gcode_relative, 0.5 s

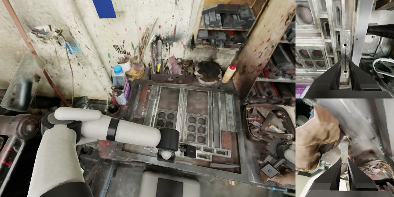R 312 -394 31, 16 -15 -97, 66 75 -1, 15. L 245 51 54, 0 1 -100, -100 0 1, 20. Camera 123 43 735, 48 17 -86, 17 -98 -10

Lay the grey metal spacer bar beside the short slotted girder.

T1 G91 G1 X18.3 Y42.4 Z29.7 A0.3 B0.0 C11.0 S0.0
T2 G91 G1 X-10.5 Y-22.8 Z-7.3 A0.1 B-0.1 C0.0 S0.0
